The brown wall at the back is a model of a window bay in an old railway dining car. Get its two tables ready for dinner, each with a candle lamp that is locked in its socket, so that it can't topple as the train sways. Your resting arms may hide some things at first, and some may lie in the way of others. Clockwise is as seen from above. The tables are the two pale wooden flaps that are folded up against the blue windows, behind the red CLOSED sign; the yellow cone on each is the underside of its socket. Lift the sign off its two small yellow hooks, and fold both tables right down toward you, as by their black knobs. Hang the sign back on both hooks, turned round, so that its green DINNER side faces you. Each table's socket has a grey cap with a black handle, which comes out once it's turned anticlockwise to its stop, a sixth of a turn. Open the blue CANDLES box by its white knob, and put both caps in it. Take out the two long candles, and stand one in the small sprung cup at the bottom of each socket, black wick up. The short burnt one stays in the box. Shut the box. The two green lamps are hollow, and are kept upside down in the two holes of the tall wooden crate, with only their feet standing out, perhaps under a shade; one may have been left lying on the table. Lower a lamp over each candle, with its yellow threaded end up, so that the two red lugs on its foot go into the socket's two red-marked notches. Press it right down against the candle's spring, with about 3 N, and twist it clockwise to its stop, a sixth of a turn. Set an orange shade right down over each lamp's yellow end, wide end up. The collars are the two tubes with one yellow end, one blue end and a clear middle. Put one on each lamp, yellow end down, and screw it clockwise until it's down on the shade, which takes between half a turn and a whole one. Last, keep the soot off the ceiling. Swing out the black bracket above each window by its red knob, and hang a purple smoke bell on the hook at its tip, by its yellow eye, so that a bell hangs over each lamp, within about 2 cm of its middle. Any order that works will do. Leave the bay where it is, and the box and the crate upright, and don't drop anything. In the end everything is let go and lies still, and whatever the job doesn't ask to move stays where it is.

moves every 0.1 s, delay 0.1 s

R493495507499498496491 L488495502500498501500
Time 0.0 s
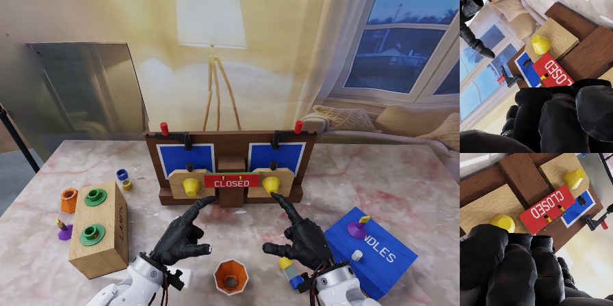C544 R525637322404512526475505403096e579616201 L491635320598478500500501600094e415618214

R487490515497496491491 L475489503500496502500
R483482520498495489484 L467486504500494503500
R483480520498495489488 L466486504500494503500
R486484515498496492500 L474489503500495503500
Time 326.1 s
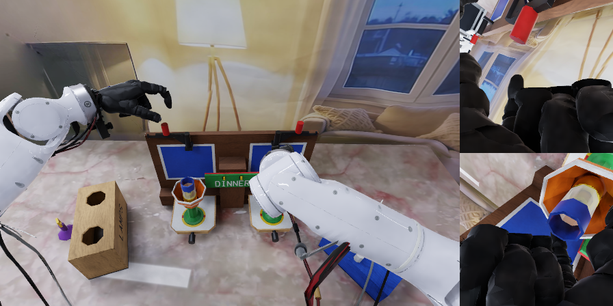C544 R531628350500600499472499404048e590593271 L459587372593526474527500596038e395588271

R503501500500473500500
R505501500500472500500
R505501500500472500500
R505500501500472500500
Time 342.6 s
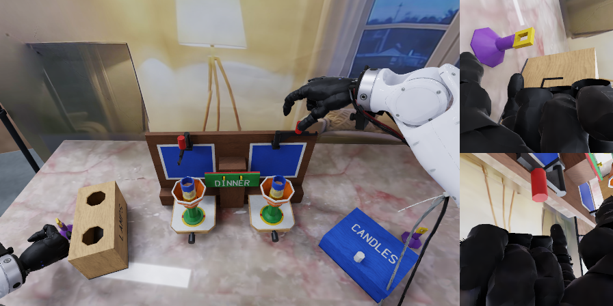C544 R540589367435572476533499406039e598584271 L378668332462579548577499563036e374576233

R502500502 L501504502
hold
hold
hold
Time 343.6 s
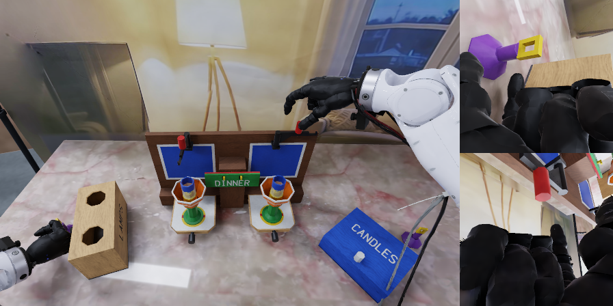C544 R540589368434571476534499406039e598584271 L376672338461579548579501562036e378584236

L494503513
L496502510
L496503508
L498502506501500500463
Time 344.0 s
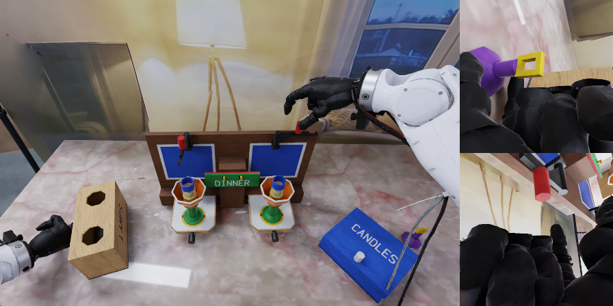C544 R540589368434571476534499406039e598584271 L374674343461579548578501562036e381589239

L499500503501500500463
L500500500500501500494
L500500500500501500494
L500500500500500500494
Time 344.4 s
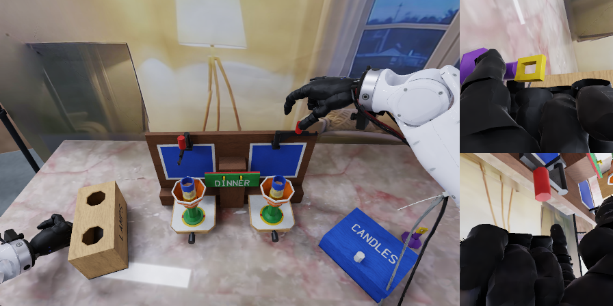C544 R540589368434571476534499406039e598584271 L373674344462579548579500562010e381590240

L500497500
L501493500
L500488500
L499483500
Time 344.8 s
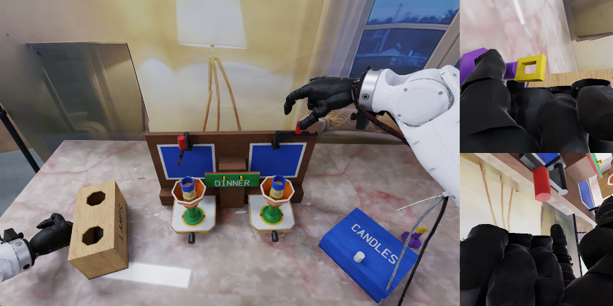C544 R540589368434571476534499406039e598584271 L374673344462579548579500562010e381589239

L499488500
L500495500
hold
hold
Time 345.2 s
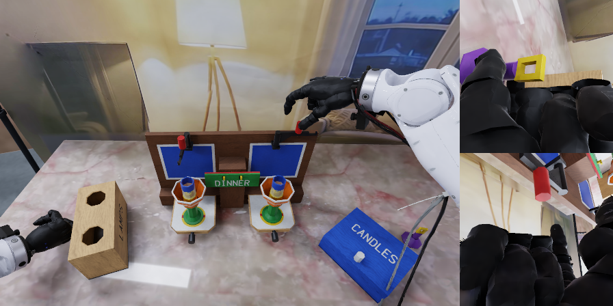C544 R540589368434571476534499406039e598584271 L374669344462579549579500562010e379586238

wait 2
L497498504499497496494
L495497507498494491494
L494495511497492488494
L493494513496491487494
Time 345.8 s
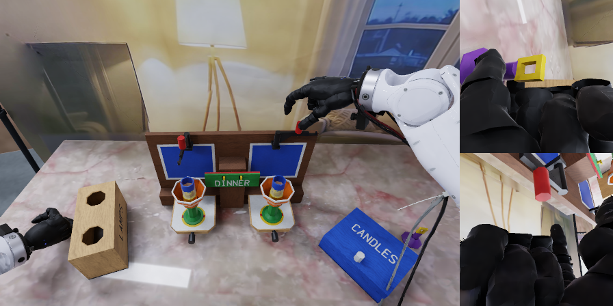C544 R540589368434571476534499406039e598584271 L373669345466583544575496566010e380587239

L494491514497491486494
L494490515498490485494
L497489515498491484494
L500486515499492483494
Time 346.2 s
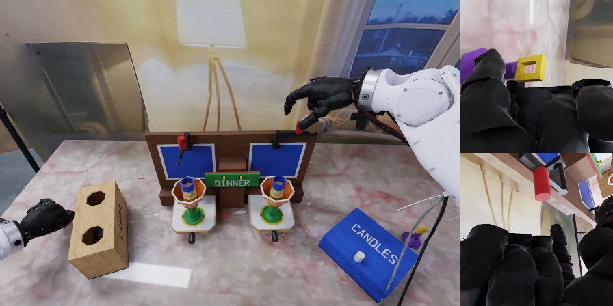C544 R540589368434571476534499406039e598584271 L371666350480592534564486576010e381589242

L501483516500493482494
L502483516500493482494
L502482516501493483494
L503480515502493483494
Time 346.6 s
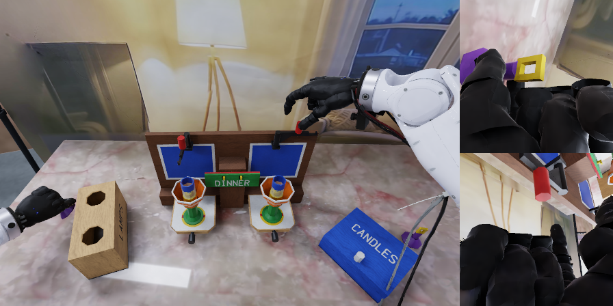C544 R540589368434571476534499406039e598584271 L372660355501595531550473582010e383591246

L503480514502493483494
L502480513502493483494
L500483508501491486494
L497487504499490489494
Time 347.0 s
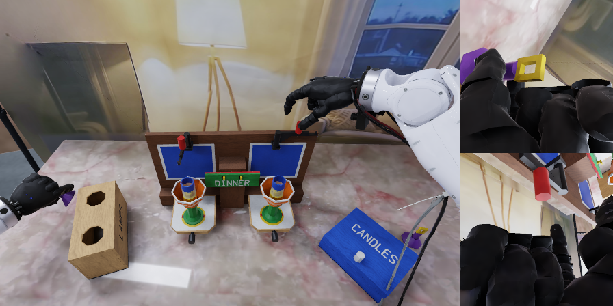C544 R540589368434571476534499406039e598584271 L373653360520592534532461586010e384592247

L495498494496489496494
L491506489495488503494
L493511482494489509494
L494513479493490512494
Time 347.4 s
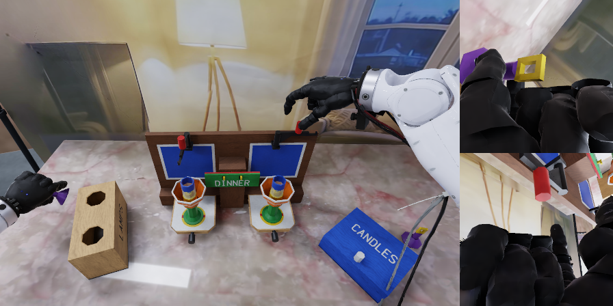C544 R540589368434571476534499406039e598584271 L370652358516593532515465593010e382590241

L496510477493491513494
L498507476494491514494
L503502475496490514494
L507500473496490514494
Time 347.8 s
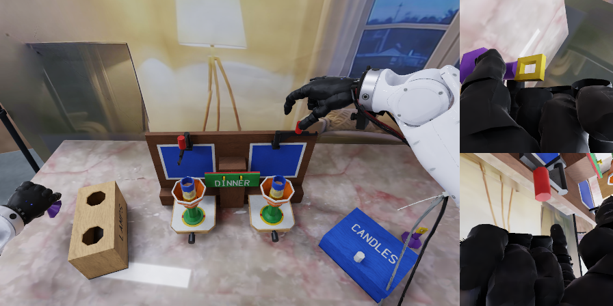C544 R540589368434571476534499406039e598584271 L366655350492596525506475597010e378585233

L512497469497490513494
L516494467498489511494
L514497479499494506494
L516497480499495502494
